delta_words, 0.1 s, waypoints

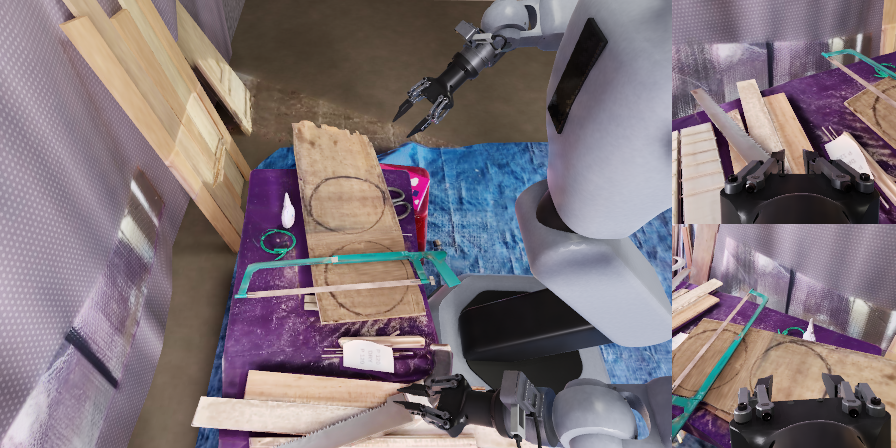R 151 670 798, -70 62 -35, -49 -7 87, 57. L 108 784 231, -75 59 29, 38 3 92, 21. Camera 938, 0 79 61, 100 0 0

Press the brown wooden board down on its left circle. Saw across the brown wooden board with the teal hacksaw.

R right 9 down 27 near 40 tipaway 4 ccw 14 tipright 2 close 1 L left 5 down 2 away 41 cw 1 close 21
